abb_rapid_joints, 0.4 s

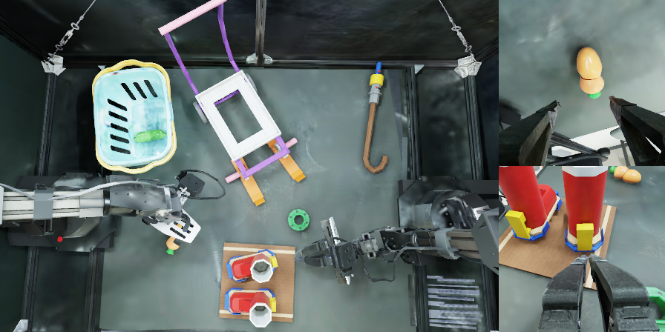R joints 16 12 67 3 -61 -1, -103 -103 69, -24 91 -34, 97 25 0, 0. L joints 4 0 39 -18 62 -45, -42 214 80, -29 15 -94, -51 -86 2, 49. Camera 3 7 866, 15 2 -99, 1 -100 -1
T_ROB_R: MoveAbsJ [16.2,12.4,67.2,3.0,-60.9,-1.4], vmax, fine, tool0;
T_ROB_R: g_MoveTo 0.0;
T_ROB_L: MoveAbsJ [4.5,-0.1,39.1,-18.3,62.3,-45.4], vmax, fine, tool0;
T_ROB_L: g_MoveTo 49.1;

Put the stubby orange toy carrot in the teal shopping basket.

T_ROB_L: MoveAbsJ [3.6,0.3,39.4,-18.2,62.1,-46.5], vmax, fine, tool0;
T_ROB_L: g_MoveTo 49.9;
